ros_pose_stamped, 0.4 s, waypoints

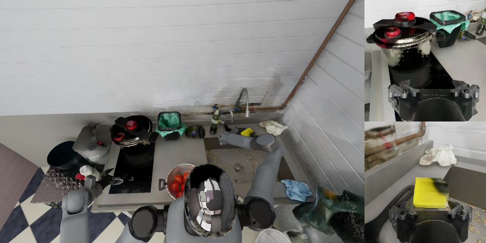R 649 -471 14, 39 -75 -53, -89 -46 1, 94. L 305 456 188, 74 -31 -59, -39 -92 1, 102. Camera -121 61 1114, 66 0 -75, -4 -100 -3
right_pose: {position: {x: 0.6487, y: -0.4706, z: 0.0142}, orientation: {x: 0.749, y: -0.450, z: 0.413, w: 0.255}}
right_gripper: {position: 0.0936}
left_pose: {position: {x: 0.3046, y: 0.4557, z: 0.1883}, orientation: {x: 0.875, y: -0.175, z: 0.442, w: 0.091}}
left_gripper: {position: 0.1018}

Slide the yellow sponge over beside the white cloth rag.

right_pose: {position: {x: 0.6496, y: -0.4727, z: 0.0133}, orientation: {x: 0.748, y: -0.451, z: 0.416, w: 0.253}}
right_gripper: {position: 0.0767}
